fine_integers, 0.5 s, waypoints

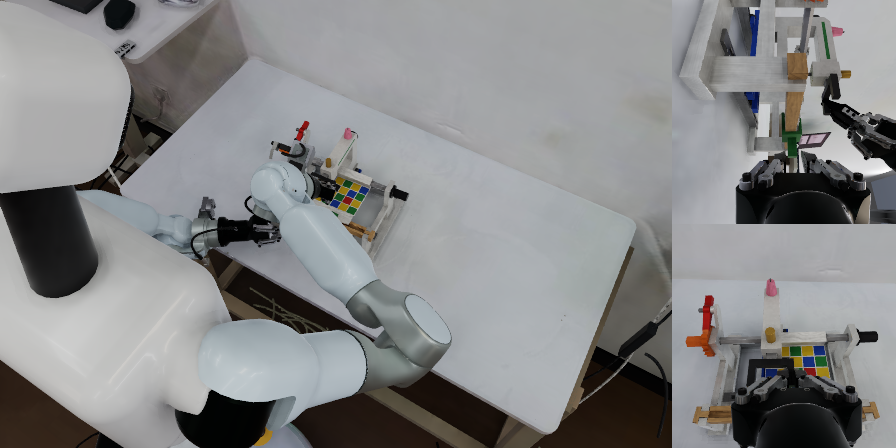R 545 10 151, 65 4 -76, 6 -100 -1, 9. L 454 29 91, 55 -83 1, -1 0 100, 23. Camera -99 -422 1183, 46 30 -84, 52 -85 -2
54507,1007,15147,-29213,-873,-10774,943,45385,2852,9069,15146,4543,4656,2346

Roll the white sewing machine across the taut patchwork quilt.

54491,-563,15128,-29248,-953,-10808,0,45395,2883,9093,15144,4583,4558,2399
